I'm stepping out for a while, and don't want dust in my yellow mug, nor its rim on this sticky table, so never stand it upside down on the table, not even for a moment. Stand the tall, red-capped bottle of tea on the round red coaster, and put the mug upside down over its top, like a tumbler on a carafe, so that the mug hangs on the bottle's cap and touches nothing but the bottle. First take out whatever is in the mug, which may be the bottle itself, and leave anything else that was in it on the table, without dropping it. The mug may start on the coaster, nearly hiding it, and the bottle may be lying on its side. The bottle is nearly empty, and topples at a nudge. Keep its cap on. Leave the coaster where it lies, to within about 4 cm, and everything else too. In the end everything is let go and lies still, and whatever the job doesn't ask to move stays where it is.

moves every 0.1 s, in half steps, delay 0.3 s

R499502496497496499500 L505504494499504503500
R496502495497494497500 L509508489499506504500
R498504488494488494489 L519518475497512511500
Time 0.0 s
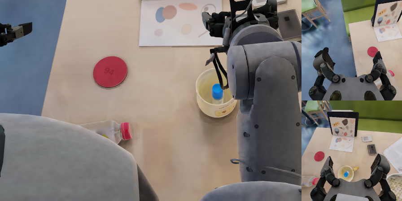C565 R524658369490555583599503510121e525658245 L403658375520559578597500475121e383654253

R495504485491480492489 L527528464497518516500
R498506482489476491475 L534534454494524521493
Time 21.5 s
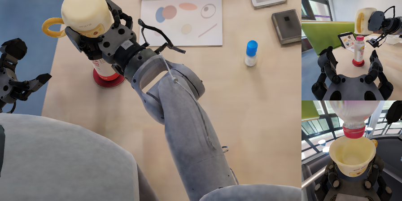C565 R445655370433487573426500433098e516659252 L417671360577480561563502422103e357645254

R496566501
R496558501e487500510
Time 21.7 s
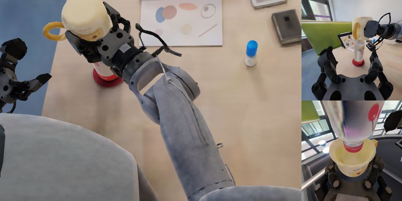C565 R443662372433487573426500432098e515659254 L417671360577480561563502422103e357645254

R496550501e487498510
R499532503
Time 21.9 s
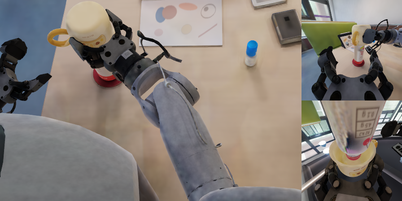C565 R443668372433487573426500433098e515659256 L417671360577480561563502422103e357645254

R501522502
R498508501
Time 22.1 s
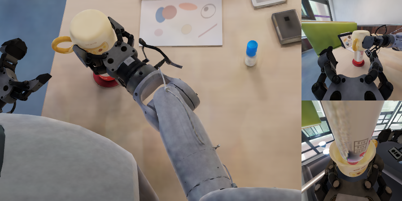C565 R442673372433488573426501432098e514659257 L417671360577480561563502422103e357645254

R496502501
R496498501500500500523
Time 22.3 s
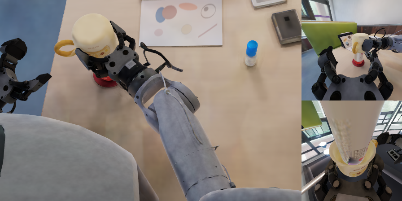C565 R442677372433488573426500432098e513659258 L417671360577480561563502422103e357645254

R498500501500500500523
R498500501500500500519
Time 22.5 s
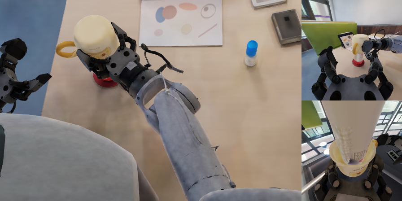C565 R443679372433488573426500432098e513659258 L417671360577480561563502422103e357645254

R498500501500500500505
R505498494
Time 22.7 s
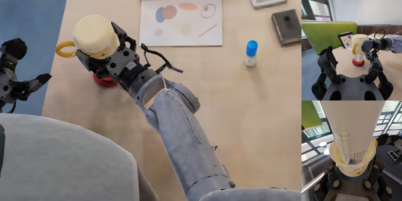C565 R442679372433488573426500432108e513659258 L417671360577480561563502422103e357645254

R509496489
R523496474
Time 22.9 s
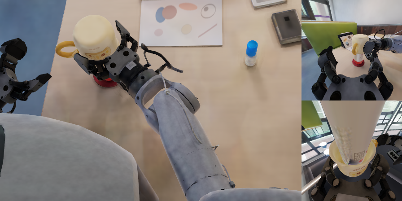C565 R442679372433488573426500432119e513659258 L417671360577480561563502422103e357645254

R537500463
R548496453
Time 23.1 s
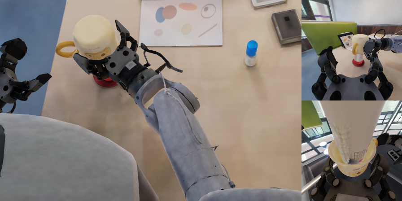C565 R443678372433487573426500432119e513659257 L417671360577480561563502422103e357645254

R552492446
R535496464
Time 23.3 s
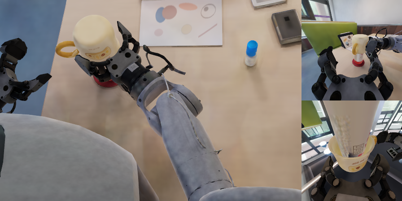C565 R445677369433487573426500432119e515659254 L417671360577480561563502422103e357645254

R533490465
R539472458
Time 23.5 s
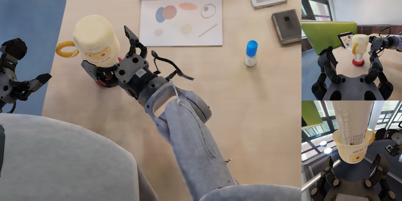C565 R448676366433487573426500432119e517659251 L417671360577480561563502422103e357645254

R543464457
R536462461e515488447
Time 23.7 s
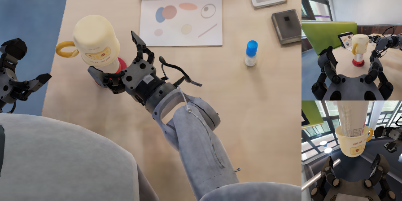C565 R453675361433487573426500433119e521659245 L417671360577480561563502422103e357645254

R525470471e507492462
R517480482
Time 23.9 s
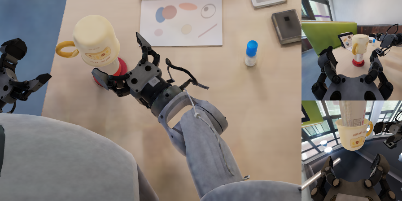C565 R457671358433487573426500433119e523658240 L417671360577480561563502422103e357645254

R507492489
R505498494
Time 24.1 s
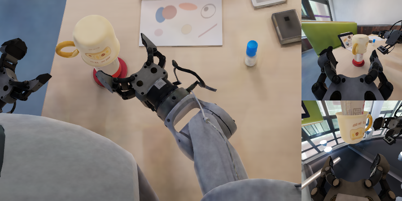C565 R460667354433487573426500432119e525657236 L417671360577480561563502422103e357645254

R501504497
R501504497
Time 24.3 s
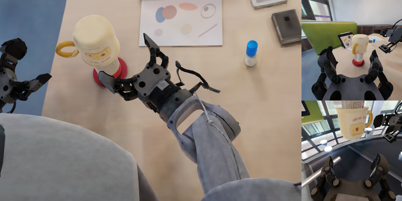C565 R461665353433487573426500433119e525657234 L417671360577480561563502422103e357645254

hold
hold
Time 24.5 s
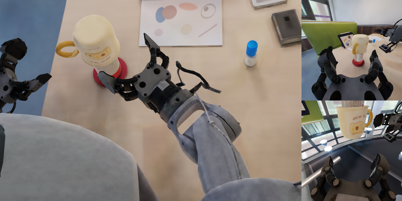C565 R461665353433487573426500433119e525656234 L417671360577480561563502422103e357645254

hold
hold
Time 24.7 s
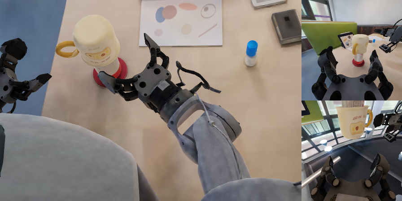C565 R461665353433487573426500433119e525656234 L417671360577480561563502422103e357645254

hold
hold
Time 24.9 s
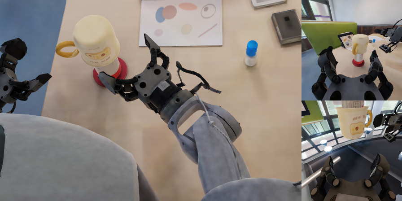C565 R461665353433487573426500433119e526656233 L417671360577480561563502422103e357645254

hold
hold
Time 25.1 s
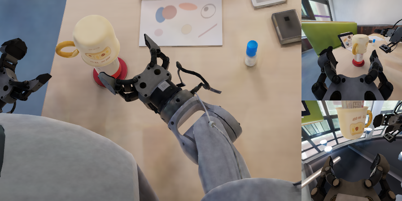C565 R461665353433488573426500433119e526656233 L417671360577480561563502422103e357645254

hold
hold
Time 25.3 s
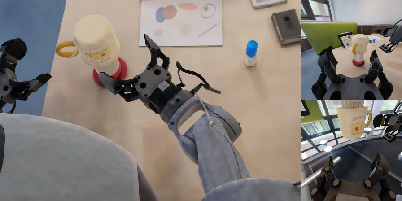C565 R461665352433488573426500432119e526656233 L417671360577480561563502422103e357645254

hold
hold
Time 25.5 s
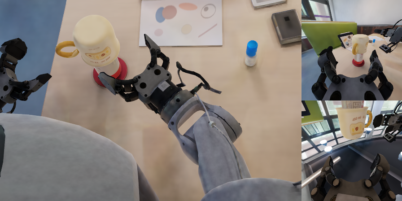C565 R461665352433488573426500432119e526656233 L417671360577480561563502422103e357645254

done
